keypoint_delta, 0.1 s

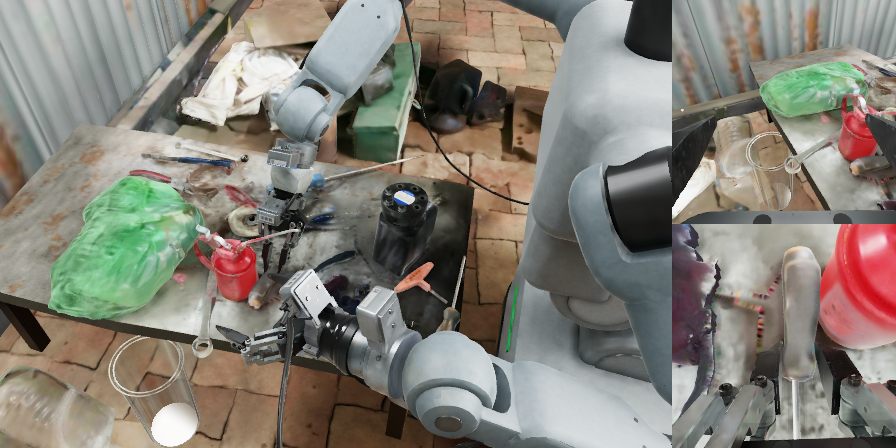R -117 842 681, -21 83 -52, -95 -3 32, 25. L -120 613 445, -81 26 53, 56 4 83, 101. Camera 859, 0 72 69, 100 0 0

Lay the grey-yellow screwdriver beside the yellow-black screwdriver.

R500497499477500509524501493
